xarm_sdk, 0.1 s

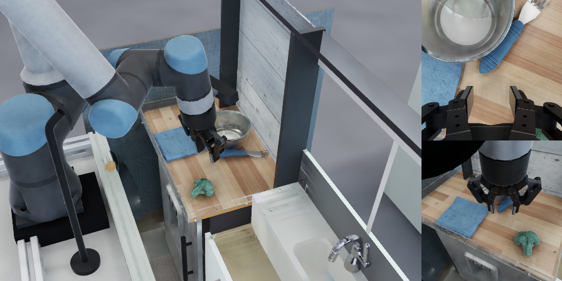R 365 -21 48, 17 7 -98, 38 -92 0, 41. Camera 80 -820 811, 26 71 -65, 94 -35 0
arm.set_servo_cartesian([365.2, -21.1, 48.0, -179.9, -10.8, 22.5])
arm.set_gripper_position(410)

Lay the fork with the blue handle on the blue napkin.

arm.set_servo_cartesian([369.8, -20.5, 46.3, -180.0, -10.3, 22.5])
